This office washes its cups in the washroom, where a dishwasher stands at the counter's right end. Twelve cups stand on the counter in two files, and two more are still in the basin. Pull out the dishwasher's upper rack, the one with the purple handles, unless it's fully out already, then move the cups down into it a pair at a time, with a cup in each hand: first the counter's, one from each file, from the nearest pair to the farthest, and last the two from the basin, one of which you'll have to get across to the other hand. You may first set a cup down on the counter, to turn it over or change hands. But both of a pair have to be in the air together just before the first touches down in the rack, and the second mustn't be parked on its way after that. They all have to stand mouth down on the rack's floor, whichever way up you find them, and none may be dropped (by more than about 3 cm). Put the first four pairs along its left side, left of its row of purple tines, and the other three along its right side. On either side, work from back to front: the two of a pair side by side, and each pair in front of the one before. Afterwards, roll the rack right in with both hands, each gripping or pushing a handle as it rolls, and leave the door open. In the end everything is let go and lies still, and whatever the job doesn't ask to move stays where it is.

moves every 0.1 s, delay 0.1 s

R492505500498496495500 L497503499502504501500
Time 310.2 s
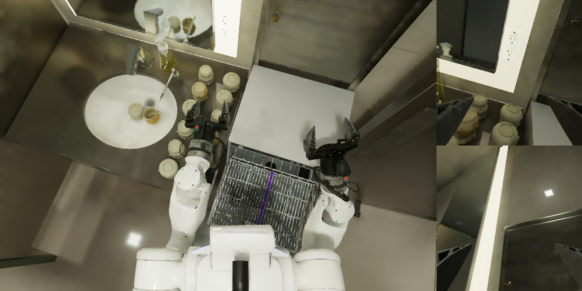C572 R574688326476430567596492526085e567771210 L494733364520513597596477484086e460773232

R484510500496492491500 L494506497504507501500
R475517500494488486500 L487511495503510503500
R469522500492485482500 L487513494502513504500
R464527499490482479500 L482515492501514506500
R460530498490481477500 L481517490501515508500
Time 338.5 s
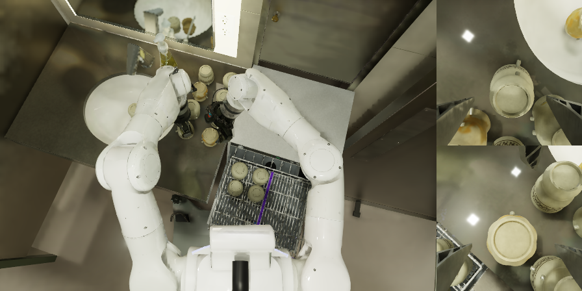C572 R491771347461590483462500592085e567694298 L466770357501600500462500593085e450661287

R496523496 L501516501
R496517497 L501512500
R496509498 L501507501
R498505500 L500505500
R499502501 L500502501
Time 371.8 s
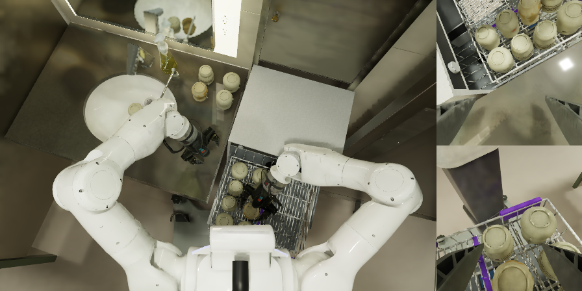C572 R525786277453574452430503572060e607682278 L489768332542590492437523426081e430658276

R485467568503528497500 L488496549497475494500
R485471571503531496500 L486496549496474494500
R484473573503533496500 L487496549496475494500
R485477573502533496500e501500499 L487497549496475494500
R484480573501534495500e497503504 L489497548496475494500
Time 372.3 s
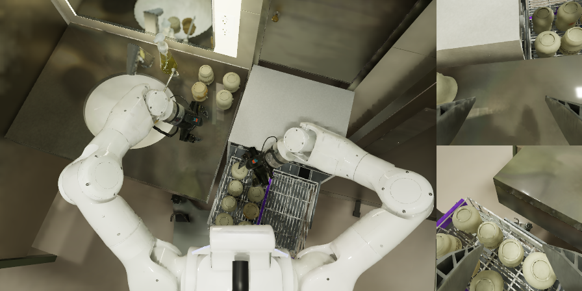C572 R518772313441579485480504598060e608677275 L483766356552585507479521405081e428666282

R483484573500535496500 L488497546496476494500
R483488572501534496500 L489498545496477494500
R485493573500534495500 L490499543496477494500
R484496572499533495500 L491500541496478494500
R484499570500532496500e468517527 L491501539496480494500
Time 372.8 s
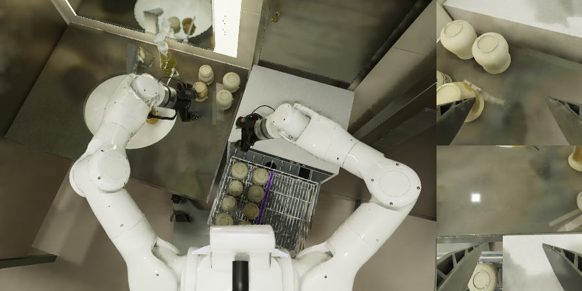C572 R511766351449584520542504591060e599679282 L478765378555580523522513403081e430674287

R485500568500531496500e463520527 L491502537495481494500
R486503560499528497500 L492503531496483495500
R487503556499525497500 L494503528497484496500
R492503546500521498500 L496503522497487496500
R493502538501517498500 L497503517497491497500
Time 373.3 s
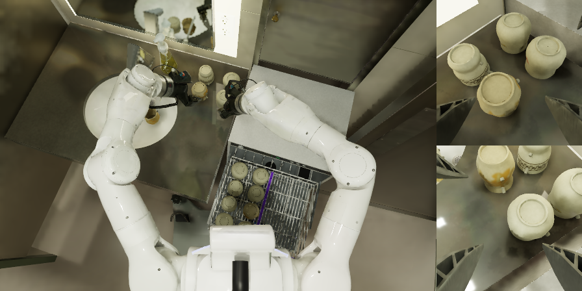C572 R505767380469587539579501561060e582685293 L475766393554577534550503414081e433682292

R497502520500509499500 L498502509498495499500
R498501506 L501501503
R502501501
hold
hold
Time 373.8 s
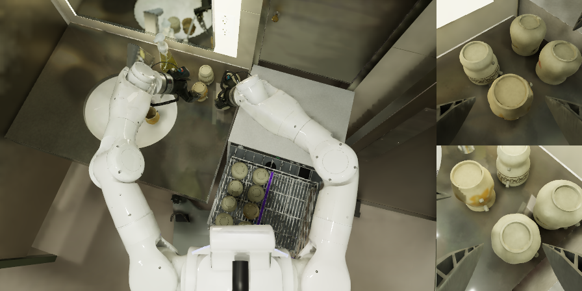C572 R505768385473587542584500554060e575687296 L475766395553577535554501416081e434685294

hold
hold
hold
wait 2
R499505503500500500526 L502506501500500500505
R499511506500500500526 L504511503501501499505
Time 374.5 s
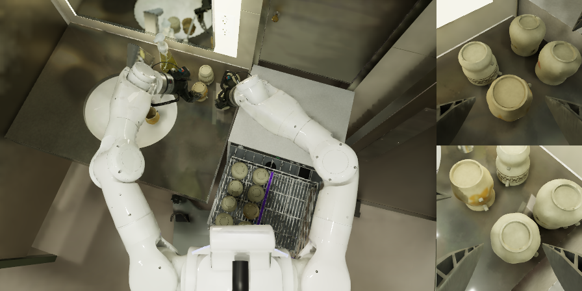C572 R505768386473587542584500554070e574688296 L475767396553577535554501416082e435686294

R497519508500500500516 L506520504
R496524508 L506525506
R496521506 L507521505
R497516505 L504515504
R498509504 L502508504
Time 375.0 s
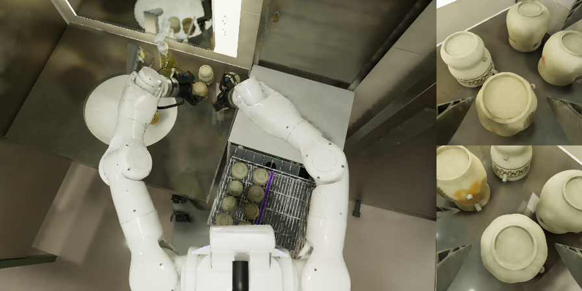C572 R504777389473587542584500554085e570693297 L479776397554577535553501415085e438692296

R499506502e493496500 L501505502
R499502501e495494500 L500502502
R500498501
R499497501
R499498501
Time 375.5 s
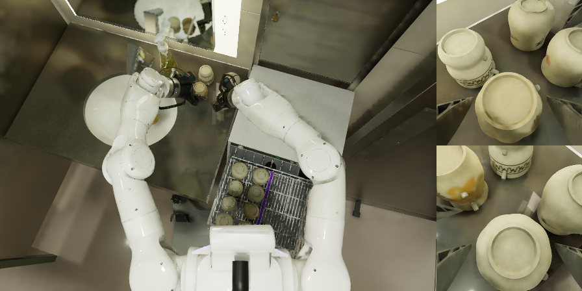C572 R503779390473587541584500554085e568693298 L479777398554577535554501416085e439694297

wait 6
R500501500500500500492 L500500500500500500492
R500501500500500500492 L500501500500500500492
R500501500500500500484 L500501500500500500484
R500501500500500500484 L500501500500500500484
R500500499500500500484 L500498500500500500484
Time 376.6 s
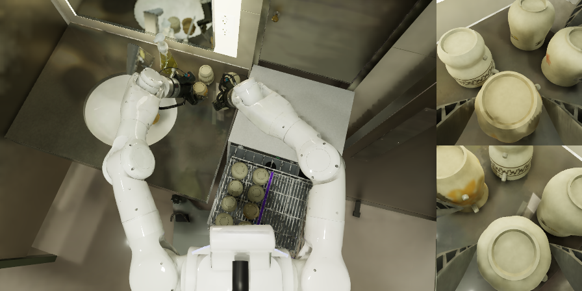C572 R503779390473587542584500554067e568692297 L479778398554577535553501416066e439694297

R500499499500500500484 L500497500500500500484
R500493499500500500492 L499491499500500500484
R501487499500500500492 L499486499500500500492
R501475500500500500492 L497476500500499500492
R501467500e502478496 L497470499500500500492
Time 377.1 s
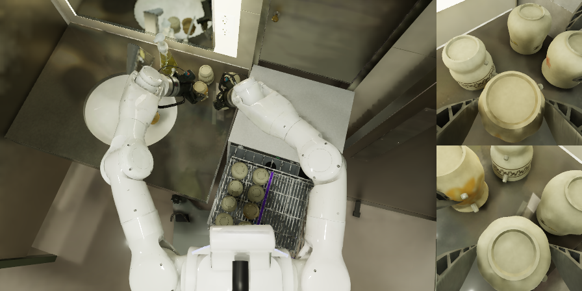C572 R504775389473587541584500554067e570689297 L479773398554577535554500416064e437690295

R506465491500499500490e512472493 L503468490500501500490
R513469481499497499490 L509472481499502500490
R521474469497496499490 L519476469499505499490
R524475462497495499490 L524478462499506499490
R529478454496494498490 L530482453498506499490
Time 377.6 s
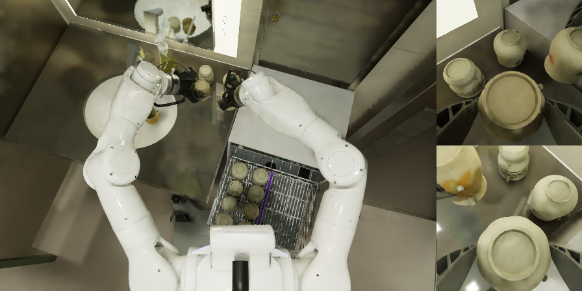C572 R511760378472589537581501558067e581677290 L484759387556576531549499413064e431677289

R531482449496493498490e540471472 L534484449498507499490
R536486444496493498490e543473466 L538489443499508499490
R538488441496493498490 L540491441499508499490
R540493438496494499490 L544495437499508499490
R540497437497494499490 L546497437499508499490
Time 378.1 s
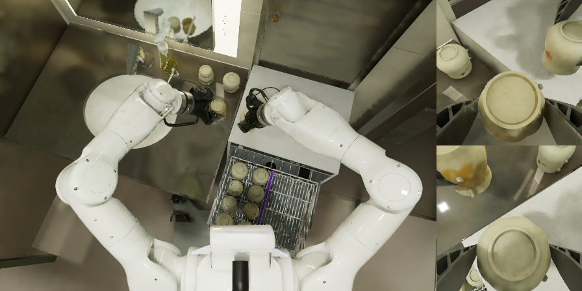C572 R529754350472592527575504566067e602669273 L502753360561576524539498408064e425665278

R541503437497494499490e544499451 L547502436499509500490
R540506438497495499490e542505448 L548506437500509500490
R542512442498496499490 L549512440500508500490
R541516444499496500490 L550517442499508500490
R539524449500497501490 L550524447499507500490
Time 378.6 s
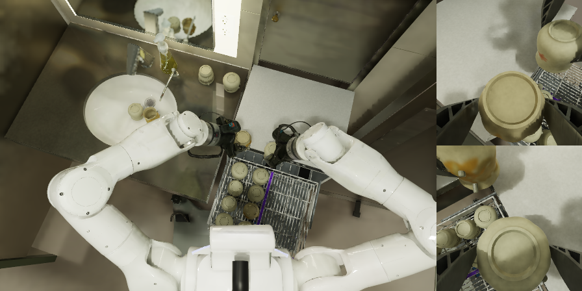C572 R551760320472594521570505571067e622673249 L525757331563576515526497404064e427661276

R537528455 L549530451500507500490
R536534462501499502490e511510443 L548537457500507500490
R537538467503498502490e495475451 L547541463500506500490
R542546469505499503490e486459459 L544544470500504501490
R548551469506500503490e483459470 L543545475500503501490
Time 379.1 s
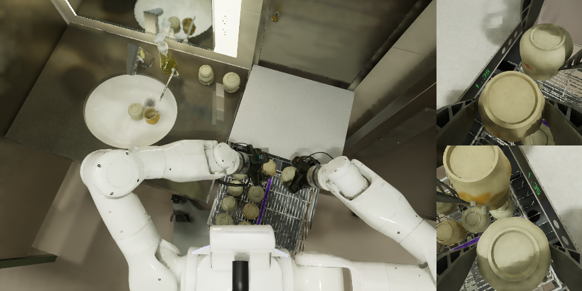C572 R567776304470592523567504574067e628678228 L548776310564576509517498401064e442666287

R546550474506501504490e488473484 L539542483501502500490
R537543481505501504490 L535539488501502500490
R526533493505500504490 L527533493
R522528496504501503490 L522526496502501500490
R512515498 L512514500
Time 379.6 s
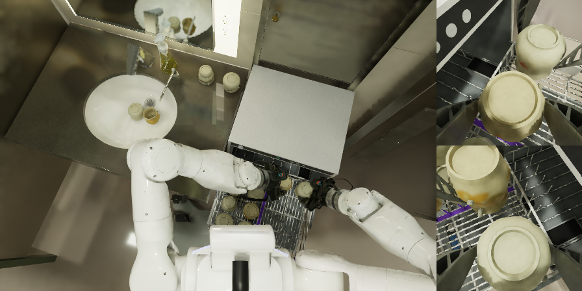C572 R584795297464587533567500574067e625670223 L564794303564577509513500401063e460678297

R505506499e500499505 L504504501
R499500501e499497504 L500499504
hold
hold
hold
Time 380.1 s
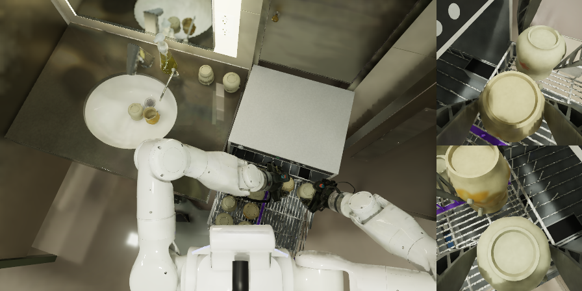C572 R585797296464587534568500574067e626672224 L565795303564577509513501401063e463681298

hold
R499505502 L498506502
R500511503 L497513503
R501520503499499500490 L496523503499499501490
R501526504 L497529502
R501528502 L498530501
R501527500 L499530500
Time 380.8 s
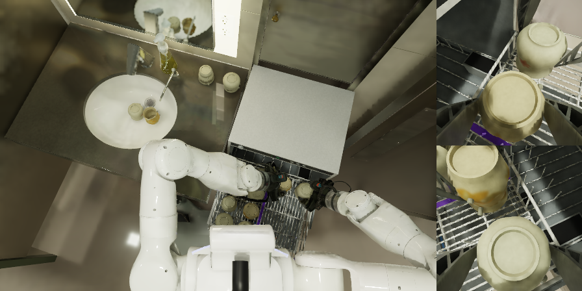C572 R585806298463587533567500574067e629680226 L564806305563577509514500401063e465687299

R502522500e504517508 L500524500
R501517500e503512507 L500518499
R501510500 L500510500
R500506499 L500506499
R501503500 L500503500
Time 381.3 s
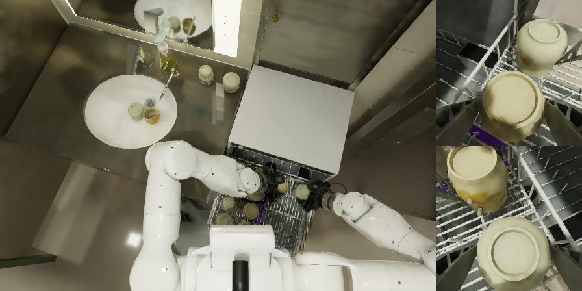C572 R585813298463587533567500574067e631687229 L564813305563577509514500401063e467693300

R501502499 L501502499
hold
L501500498
L500500498
hold
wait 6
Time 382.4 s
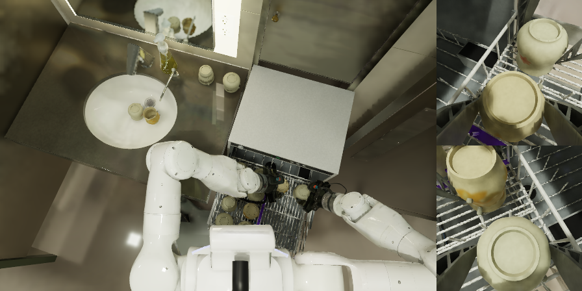C572 R585814298463587533567500574067e631687229 L564814305563577509514500401063e467693300

R500500500500500500514 L500501500500500500514
R500501500500500500511 L500501500500500500511
R500498500500500500507 L500499500500500500507
R500496499 L499496500
R502487498 L496488500
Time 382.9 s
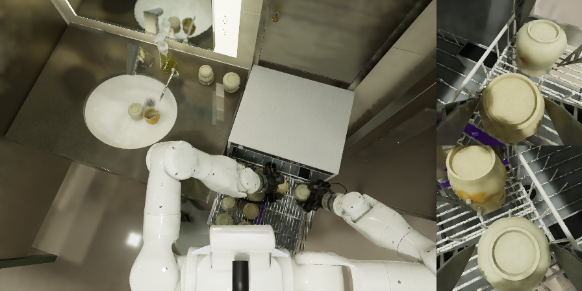C572 R586813298463587533567500574077e630684228 L564813305563577509514500401073e466692300

R503480497 L493481500
R504470496 L490471499
R504465494 L489466497
R497458495e477450501 L482461500500497500500
R488454495500501499500e472448499 L476460502500494501500
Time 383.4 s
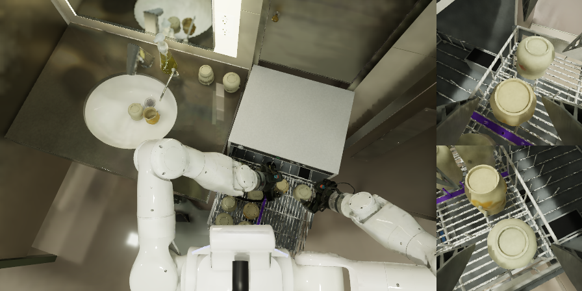C572 R588798296464587534568500573077e625670227 L558799305563577510516500401073e458681297

R476452500 L469458507501490502500
R469451505 L465458509501488502500
R464452517500500499500 L460460515502486502500
R463455525e481479500 L458462520502484502500
R460460536502499500500e488488514 L457466529501482502500
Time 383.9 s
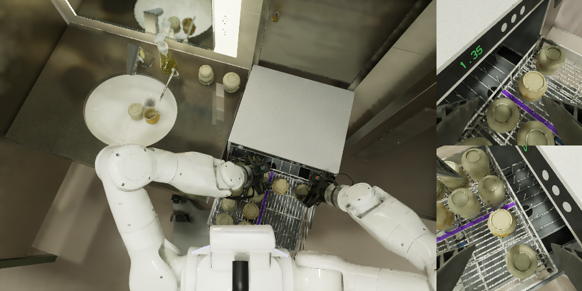C572 R573774302466588534570500572077e615654227 L540778313556578526539503408073e441666287

R461468541 L456469535501481502500
R460475550502500502500 L456475546501481502500
R459479556503501503500 L457480552501481501500e478499485
R460486559502502503500e488504554 L458485562501480500500e484505493
R460491561502502502500e478501558 L460488565501480500500
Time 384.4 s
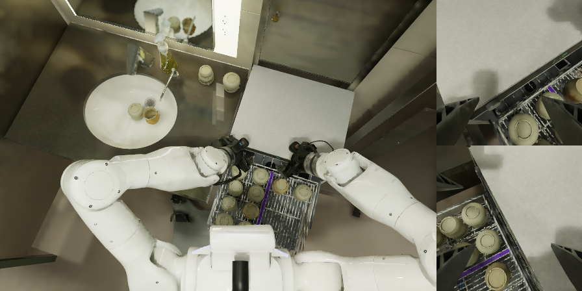C572 R554761328464585537571499571077e611654243 L519767336543579544567505426073e430661279

R462497563502503502500 L461492568500480500500
R462500564502504503500 L462496569500481500500
R462503566502504503500 L464499570500481499500
R462505566502505502500 L465501570500481499500
R463507566502505502500 L465502571500482499500
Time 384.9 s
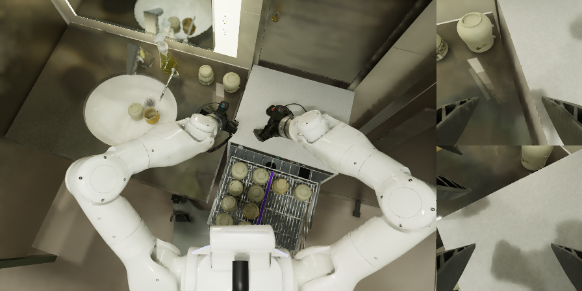C572 R536761361463582543576500565077e596659271 L503765370527579555587504452073e432666284

R464508566502505503500e466532544 L466502571500483499500
R466509564502506503500e468537540 L469503568501484498500
R467509562503506503500 L471504565502485498500
R469508555503505502500 L474505558501487498500
R473508550503505502500 L476503553501488498500
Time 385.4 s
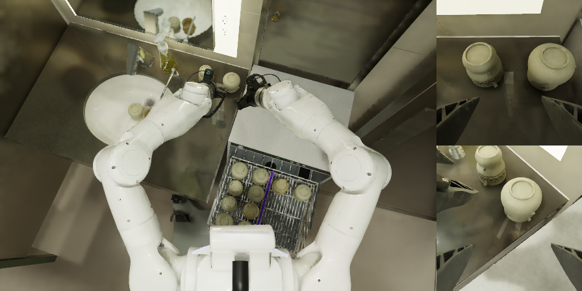C572 R519765392464579550581500558077e578673290 L490768402514579560597502476073e443676293

R479506540502504502500 L480502542502490498500
R484505532502504502500 L484502534502492499500
R492502518501503501500 L491501518501495499500
R496501506 L496499507
L498499501
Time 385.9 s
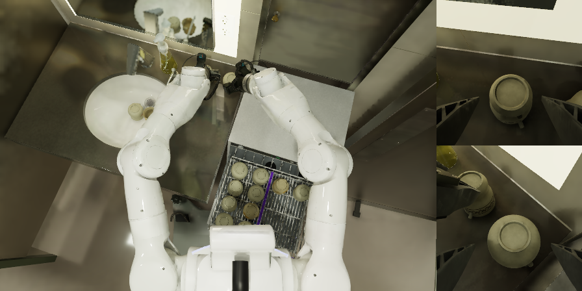C572 R514767406466577554584500554077e567685296 L484768415508577563599500487073e451685298

R498500499e504503500
R498500498e504502500
hold
hold
hold
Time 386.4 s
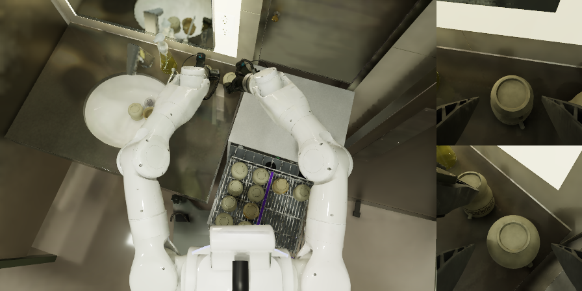C572 R513767405466577554584500554077e567685296 L484768416508577563599500487073e451685298

hold
hold
hold
hold
hold
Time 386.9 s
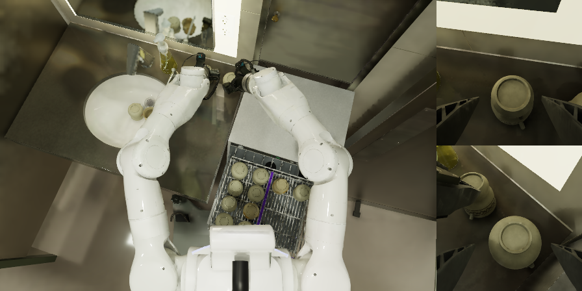C572 R513767405465577554584500554077e567686296 L484768416508577563599500487073e451686298

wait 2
R499506502500500500509 L502504503500500500513
R497512505500499500509 L504508506500500500513
R494521507500499501505 L505515507499501500508
R494525509 L503518509
R496523508 L500515508
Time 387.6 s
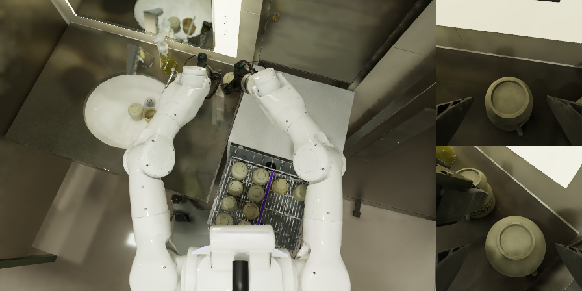C572 R511774408464577553584501555085e564691298 L485773418509577563599500487085e454690300

R496517507 L500512506
R499509505 L500506504
R499505502 L501504501
hold
hold
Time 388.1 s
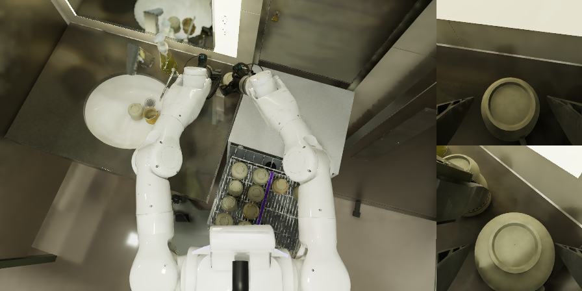C572 R511779410464577554584501554085e560698298 L485776420508577563599500487085e457695301

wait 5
R500501501500500500492 L500501500500500500492
R499501501500500500492 L500502501500500500492
R500501500500500499484 L500501501500500500484
R500500500500500500484 L500500500500500500484
R500498500500500500484 L500498500500500500484
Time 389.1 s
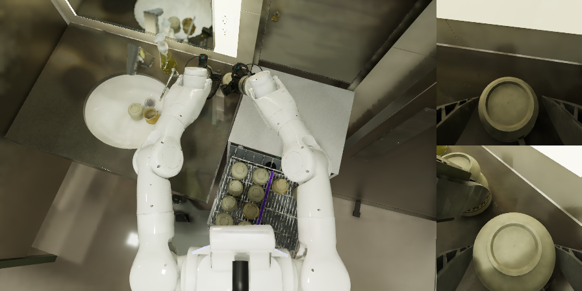C572 R510779410465577553584500555071e559699298 L486777420509577563599500487066e457695301

R500497500500500500484 L500497499500500500484
R501491500500500500492 L499491499501500500484
R502485500501500500492 L499486499501500500484
R502474500501501500492 L499475500501499500492
R500467499 L500468499500499500492
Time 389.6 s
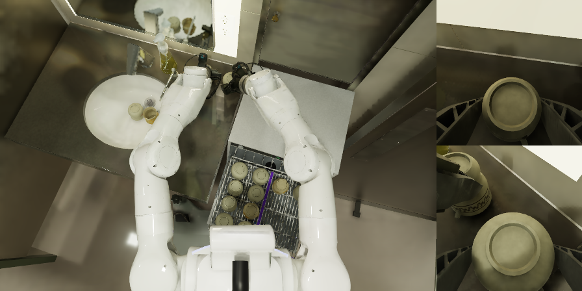C572 R511775409465577553584500554071e562693297 L485773419508577563599501487057e455691299

R504465490500498501490 L506467489500503500492
R509467481500495500490 L511469479500506500490
R515472468501493499490 L519475464499509500490
R515474460501492499490e548463481 L526478456498510500490
R521480450500491499490e555468475 L530482447498513500490
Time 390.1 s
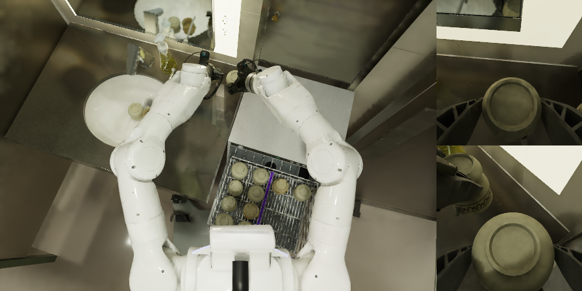C572 R517761398462577551579498561071e576678291 L490759407514578561597501477057e446676294

R520480444500490501490 L533484442499514500490
R523484438500489500490 L535488436500515500490
R526487435501489500490 L538490433500517500490
R527492432501489500490 L537494431500518500490
R528494431500490500490e556502451 L537495431500518500490
